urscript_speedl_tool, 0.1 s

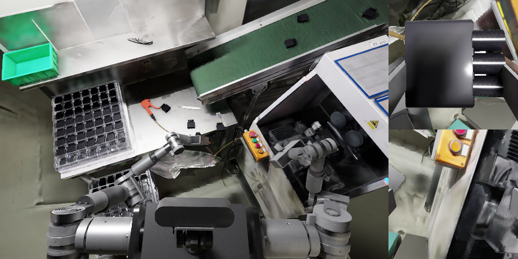R 410 1038 362, -2 95 32, 77 -18 61, 80. L 43 1174 484, 57 79 22, 82 -54 -20, 54. Camera 1275, -2 90 44, 100 2 0

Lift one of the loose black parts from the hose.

speedl(in_tool([0.000, 0.000, 0.000, 0.00, 0.00, 0.00]), a=5) # right
rq_move(1) # right
speedl(in_tool([-0.211, 0.482, -0.049, -1.52, -0.10, -0.55]), a=5) # left
rq_move(215) # left
